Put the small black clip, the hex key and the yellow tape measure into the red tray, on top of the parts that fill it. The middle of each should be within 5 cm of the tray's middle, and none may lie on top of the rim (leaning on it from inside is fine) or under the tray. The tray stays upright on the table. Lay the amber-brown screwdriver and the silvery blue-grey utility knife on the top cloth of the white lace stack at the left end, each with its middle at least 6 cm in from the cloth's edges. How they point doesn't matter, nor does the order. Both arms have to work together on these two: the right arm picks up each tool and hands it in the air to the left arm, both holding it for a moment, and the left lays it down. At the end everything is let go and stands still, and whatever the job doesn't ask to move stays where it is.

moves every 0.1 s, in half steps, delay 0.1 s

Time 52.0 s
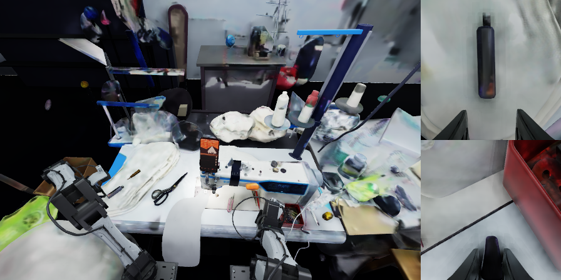C546 R568718333534578552584500445019 L369700359526594523572496431038

R500500500498500500494 L498484504
R500500498500500500494 L500492502
R500500498500500500495
R500500500500500500495 L500504500
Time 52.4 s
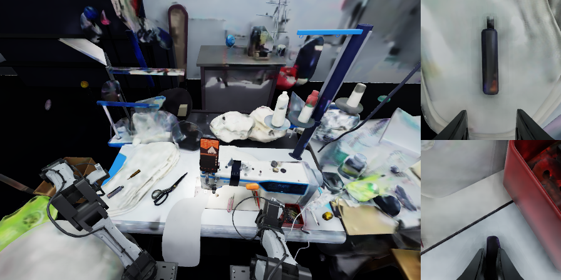C546 R568718333534578552584500445010 L369697360524594524572500431038

R500500500500500500495 L500504500
R500500500500500500495 L500504500
R500500500500500500495 L500504500
R500500500500500500495 L500504500
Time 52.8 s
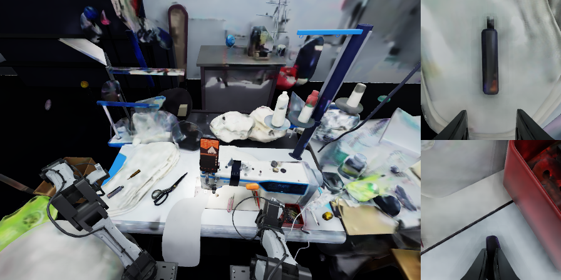C546 R568718333534578552584500445008 L369697360524594525572500431038

R491490469486496503507 L500504500
R479480438473492509500 L500504500
R473442433477478511500 L500504500
R469412439483466512500 L500504500
R476396460497450506500
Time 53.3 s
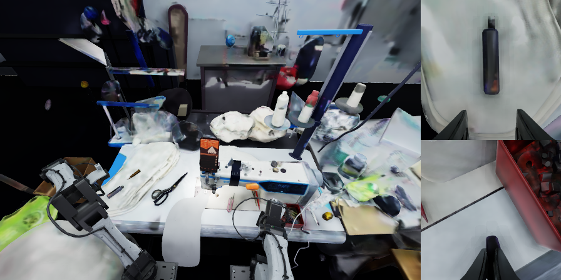C546 R566713328532582548585498447008 L369697360524594525572500431038

R480396478506438503500 L500504500
R507422505513428495500 L500504500
R529442529519418488500
R555480544518420484500
